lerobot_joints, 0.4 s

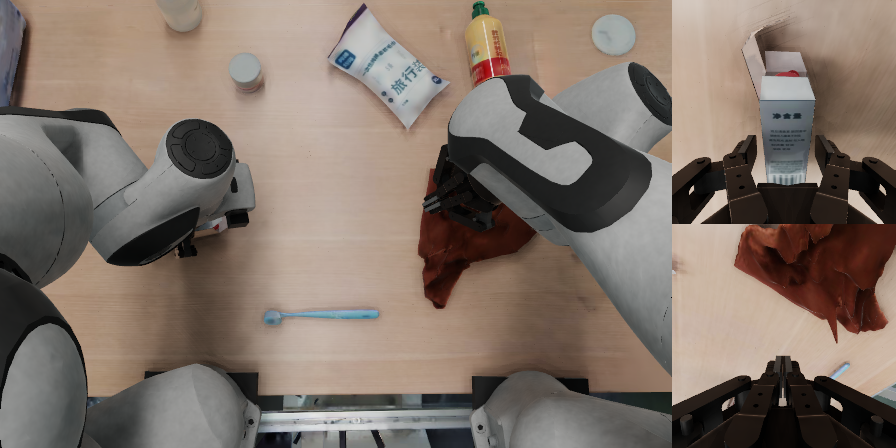R joints -11 -14 27 -163 56 136 -11, 305 -93 127, -12 47 -88, -91 -40 -9, 1. L joints 28 0 -23 -168 55 155 -15, 283 297 40, -7 34 -94, -98 -21 0, 52. Camera 124 38 905, 19 1 -98, 2 -100 -1
{"right_j1.pos": -11.0, "right_j2.pos": -13.7, "right_j3.pos": 27.0, "right_j4.pos": -163.0, "right_j5.pos": 55.7, "right_j6.pos": 136.1, "right_j7.pos": -11.0, "right_grip.pos": 2, "left_j1.pos": 27.9, "left_j2.pos": 0.3, "left_j3.pos": -23.1, "left_j4.pos": -167.7, "left_j5.pos": 55.2, "left_j6.pos": 155.1, "left_j7.pos": -15.3, "left_grip.pos": 62}

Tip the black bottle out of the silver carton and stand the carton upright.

{"right_j1.pos": -11.0, "right_j2.pos": -14.0, "right_j3.pos": 26.5, "right_j4.pos": -163.1, "right_j5.pos": 57.6, "right_j6.pos": 135.0, "right_j7.pos": -10.2, "right_grip.pos": 0, "left_j1.pos": 28.5, "left_j2.pos": 1.5, "left_j3.pos": -22.5, "left_j4.pos": -167.2, "left_j5.pos": 57.1, "left_j6.pos": 155.5, "left_j7.pos": -16.3, "left_grip.pos": 39}
